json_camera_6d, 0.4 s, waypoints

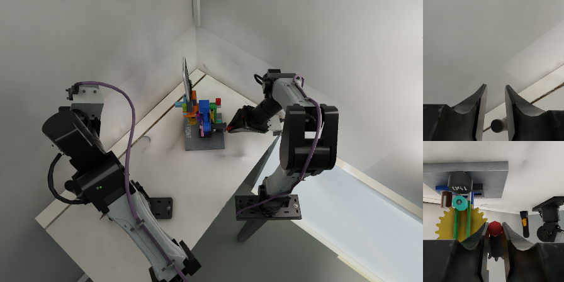R 71 -42 850, -50 46 73, 7 87 -50, 17. L -337 -33 613, -55 -56 62, 78 -7 62, 23. Camera 837, 1 -47 -88
{"right": {"position": [0.071, -0.042, 0.850], "rotation": [0.863, 0.195, 0.467, 0.073, 0.865, -0.496], "gripper": 0.017}, "left": {"position": [-0.337, -0.033, 0.613], "rotation": [0.298, -0.828, -0.475, 0.781, -0.074, 0.620], "gripper": 0.023}}

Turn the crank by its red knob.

{"right": {"position": [0.074, -0.041, 0.851], "rotation": [0.863, 0.186, 0.471, 0.061, 0.885, -0.462], "gripper": 0.002}, "left": {"position": [-0.337, -0.033, 0.613], "rotation": [0.298, -0.828, -0.475, 0.782, -0.074, 0.619], "gripper": 0.024}}
